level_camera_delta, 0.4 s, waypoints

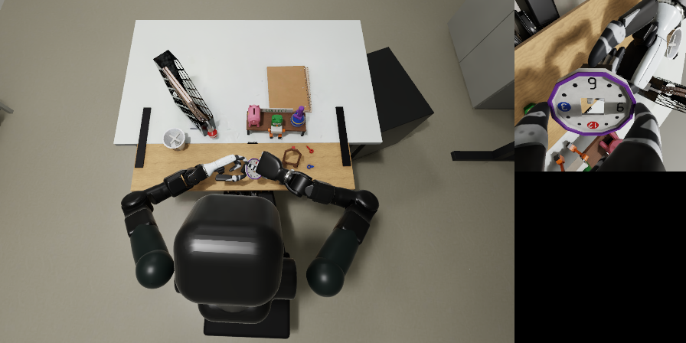R -2 960 348, -50 75 44, -69 -65 33, 76, tips 13 15 207, 18 108 203, -3 55 138, -25 64 135, -47 75 136. L -29 1002 347, 92 -9 -37, 37 -1 93, 37, tips 7 46 189, 16 136 185, 25 88 133, 47 96 126, 69 107 120. Camera 1120, 1 95 32, 100 -1 0

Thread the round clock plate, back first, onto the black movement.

R499503498500499500455 L502500499499500500463t500500500i500500500
